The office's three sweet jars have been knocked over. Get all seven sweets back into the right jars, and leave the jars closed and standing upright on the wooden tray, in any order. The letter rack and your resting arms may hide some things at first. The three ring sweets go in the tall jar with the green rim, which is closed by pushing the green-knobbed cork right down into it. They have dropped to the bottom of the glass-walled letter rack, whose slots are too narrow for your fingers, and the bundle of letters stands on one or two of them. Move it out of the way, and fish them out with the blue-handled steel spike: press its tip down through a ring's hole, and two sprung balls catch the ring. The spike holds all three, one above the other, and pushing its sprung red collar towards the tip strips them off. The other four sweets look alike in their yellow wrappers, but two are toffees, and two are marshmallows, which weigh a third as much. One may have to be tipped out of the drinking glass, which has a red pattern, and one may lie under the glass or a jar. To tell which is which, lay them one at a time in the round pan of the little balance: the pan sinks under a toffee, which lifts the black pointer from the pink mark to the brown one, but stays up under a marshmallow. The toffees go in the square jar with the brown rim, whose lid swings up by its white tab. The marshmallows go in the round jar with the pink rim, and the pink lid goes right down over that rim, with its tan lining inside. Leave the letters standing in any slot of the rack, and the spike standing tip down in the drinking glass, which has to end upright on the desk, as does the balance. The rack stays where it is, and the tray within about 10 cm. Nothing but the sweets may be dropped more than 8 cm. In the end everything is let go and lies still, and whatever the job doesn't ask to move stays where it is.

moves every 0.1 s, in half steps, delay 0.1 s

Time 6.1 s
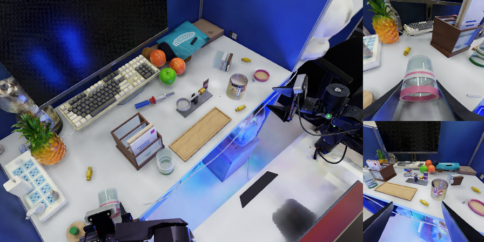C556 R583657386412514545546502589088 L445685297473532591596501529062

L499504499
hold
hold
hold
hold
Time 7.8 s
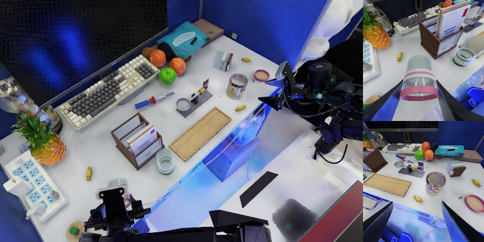C556 R578660396420544541547502588088 L456670301478554581598510520063

R491504525492502482500 L561448528485518502490
R491504525492502482500 L564448528482520502490
R493504523492500482500 L561450528485518502490
R493504523492500482500 L561450528483516501490
R493504523492502482500 L564448528482516500490
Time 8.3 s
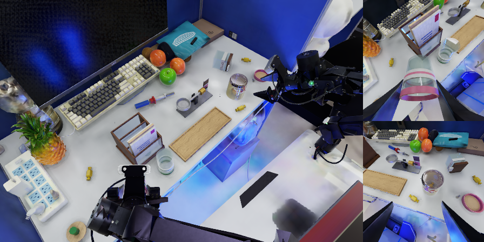C556 R576661402428558538548502588088 L470660306485569571598517504063

R494504522493502483500 L561448528484516499490
R495506520493502483500 L561452525484514499490
R494506519493500483500 L562450526482514500490
R494504516492500485500 L560452526482514500490
R494504516492500485500 L561454525482514500490
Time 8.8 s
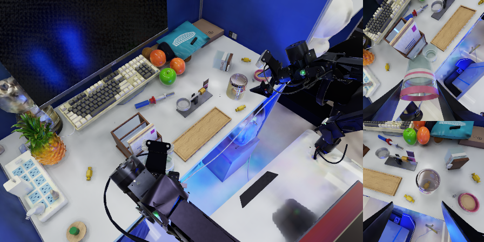C556 R574662408437569535549501587088 L483650312490581557597520489063

R494504516492500485500 L564454522479514500490
R495504514494500486500 L561454522482512500490
R496504513495500488500 L559454521480512498490
R496502513495500488500 L562454521477512498490
R498502511495500488500 L562456518479510497490
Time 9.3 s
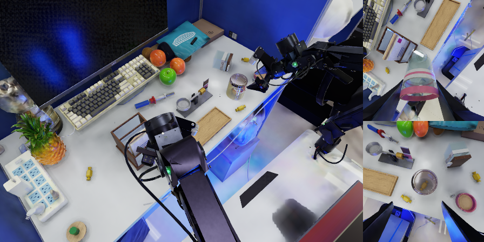C556 R572662412445577531550501587088 L496639317492591541594521473063

R496502513495500488500 L562468523474512499490
R496504513494500486500 L564474530467514500490
R496504510494500489500 L545508540467510500490
R497504506495500490500 L523538540470506500490
R500502503495500493500 L512540535477504501490
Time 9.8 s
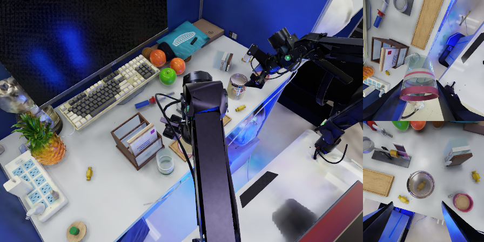C556 R571663415452583528550500586088 L507636326491598519590516459063

R501500501 L509540538483504498490
R501500501 L505546542483504498490
R499500501498500496500 L503554548482506500490
L505534534489504498490
R501498501 L506534532489504498490
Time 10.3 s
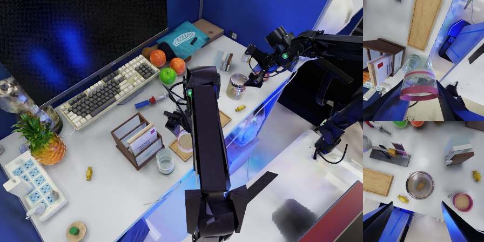C556 R570663416454585526550501586088 L506649335488599501588511455063

R501500501 L504542538484506499490
R501500501500500497500 L504556544479506500490
L506534529487504496490
R501498501 L507532528487504496490
R499498501 L505540534483506498490
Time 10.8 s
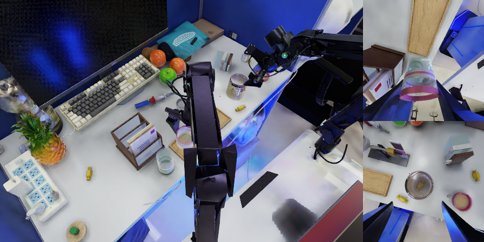C556 R571663417455585526551500586088 L505660345485598489587508451063

R499500501497500497500 L503552535479506500490
L507534519486504498490
L508524509490502496490
L507522507490502496490
L509526505488500495490
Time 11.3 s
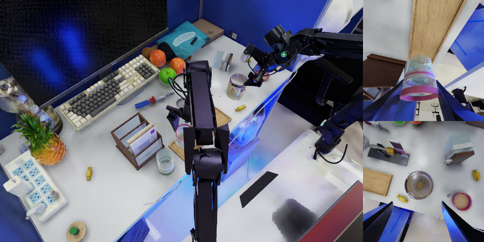C556 R570663417456586525551501586088 L504670352482596479585505448062

R499500501 L509520502488500495490
L508512500491500495490
L508510497493500496490
L508502497496500496490
L510504495497500495490
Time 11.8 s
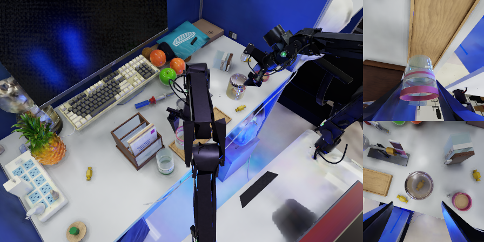C556 R570663417456586525551501586088 L504675354481595474585503448062

L509506492495500493490
R501500501 L511510494494498495490
R500500503 L510510495494498495490
R500500500 L510504495495498493490
L510496495498500493490
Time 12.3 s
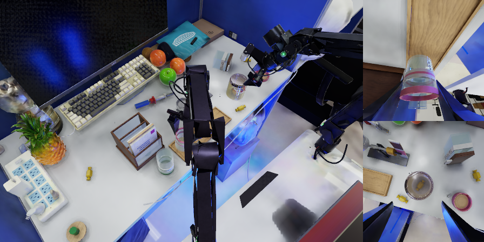C556 R570663417456586525550501586088 L504678354481594472585501448062

L510494495498500493490
L511496494498498493490
L511496494498498493490
L511496494498498493490
L508494494
L504494496
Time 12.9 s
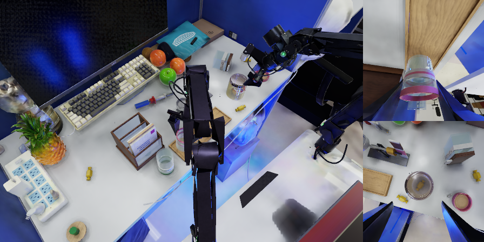C556 R570663417456586525550501586088 L505678353483594471586500448062

L501496499
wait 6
L500506500
L500512500
L500512500
L499514501
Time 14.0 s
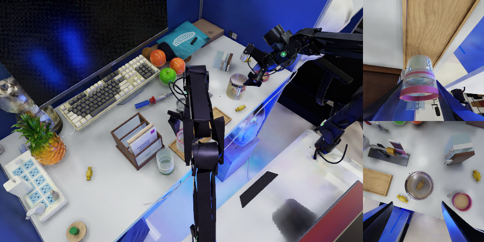C556 R570663417456586525550501586088 L505678353484594471586499449062

L499516501
L499512501
L500508503
L500506503500502500518
L500506503500500500518
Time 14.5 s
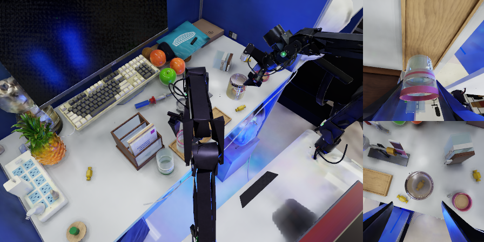C556 R570663417456586525550501586088 L505680353484594471586499448063

L501506501500500500515
L501506501
L500506500
L500506500
hold
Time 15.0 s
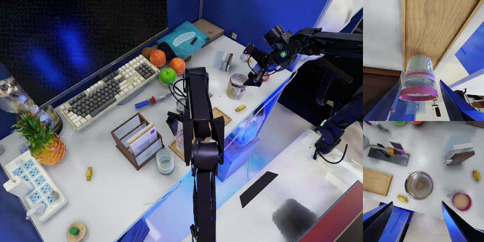C556 R570663417456586525550501586088 L505680353484594471586499448079

hold
hold
R492514506
R487526512501500499500
R481540515
R478542515
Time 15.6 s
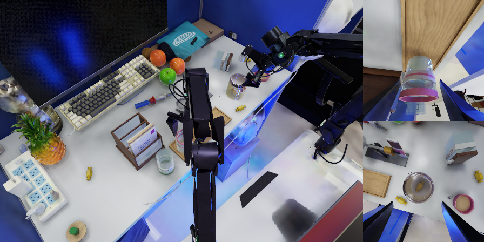C556 R569666418456587525550501587088 L505680353484594471586499448079

R481534515
R484528512
R487524512
R488522511
R491516510
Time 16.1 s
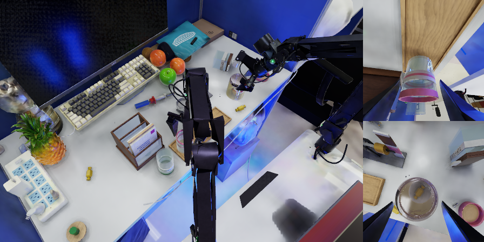C556 R565674420456587525549500587088 L505680353484594471586499448079

R495512506
R495512506
R492514506
R492516506
R493514507
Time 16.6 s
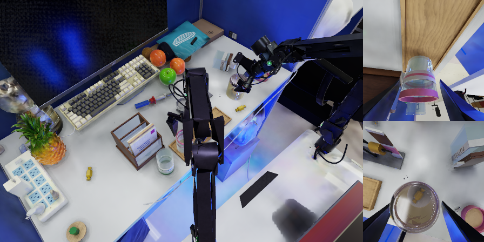C556 R564677421456586525549500587088 L505680353484594471586499448079

R496508504
R497504503
hold
R500504503
R500502503500502500460
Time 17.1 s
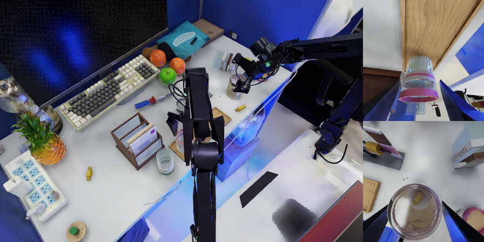C556 R563678421456586525549500587088 L505680353484594471586499448079

R500504503500502500460
R500502503501502499460
R500502503501502499460
R501502501500502500460
hold
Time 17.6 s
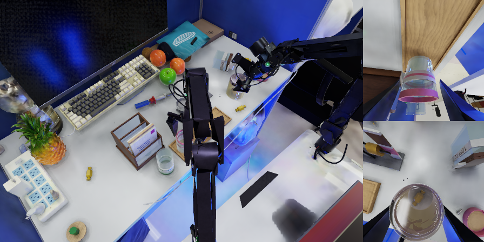C556 R563678422456586525550500587077 L505680353484594471586499448079

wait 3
L502486504504502501500
L505474510507502501500
L509448516513500501500
L512426519518500500500
L512426513522490496500
L509436508524480494500
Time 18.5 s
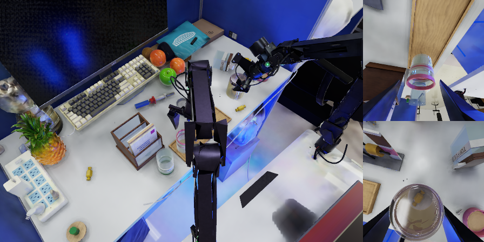C556 R563678422456586526550500586077 L507672356484596479585503448079

L504446504525470490509
L503450503526464489509
L503460508525462487505
L505472518525462487500
L507490528525462484500
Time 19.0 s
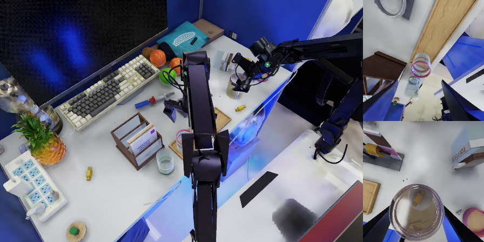C556 R563678422456586526550500586077 L507661357494600494595504471087

L508498539527462484500
L507504546527462481500
L507504549527464481500
L507502549527464481500
L506498551527464481500
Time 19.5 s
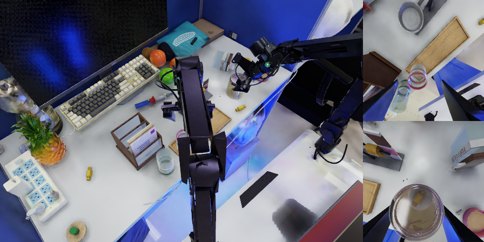C556 R563678422456586526550500586077 L508663364505599511600495499087

L504494552527464479500
L503494551527464476500
L504490549527466476500
L503486551527468476500
L503482551527468473500
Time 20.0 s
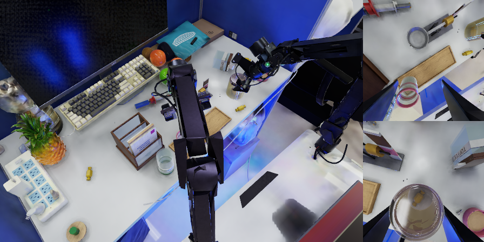C556 R563678422456586526550500586077 L508665374515594529594478524087

L501482550527468473500
R501488499 L501478547525470472500
R501476499 L501474547527472470500
R495454493496500504490 L500470543527472470500
R484430494496500513490 L500468543525474469500
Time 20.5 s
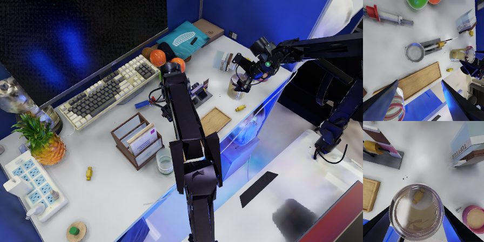C556 R564677421459588524551501586077 L507664382524584548579454541087

R460420488493502529490 L498464541527476467500
R447422482488502540490 L498464538525476466500
R443432473484504545490 L496458534525478466500
R439432472483504549490 L499456531526480465500
R436430472484504550490 L497454527526482465500
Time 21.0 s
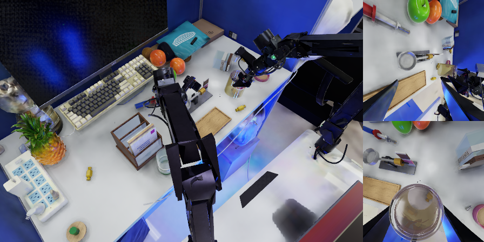C556 R559667416445582516553519583077 L506661388532570564555431547087

R435428471483502552490 L499450526525484463500
R435424471483502552490 L498446520526486462500
R436424470483502552490 L498444514526488462500
R439422469483502552490 L498444509525492460500
R439418469483502552490 L499442504523494462500
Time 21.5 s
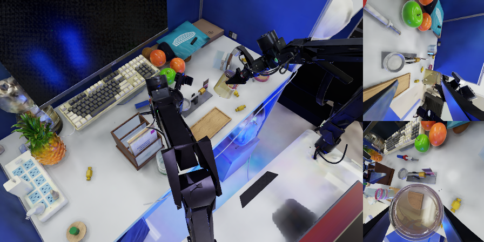C556 R549660408424564508548548573077 L505655390539549578526413542087

R439416469485502553490 L501440496523496462500
R440414468485502553490 L502438491522498461500
R443412468485502553490 L503438484522502461500
R443408468486502555490 L504438477522506461500
R447408469486500555490 L507440468519510464500
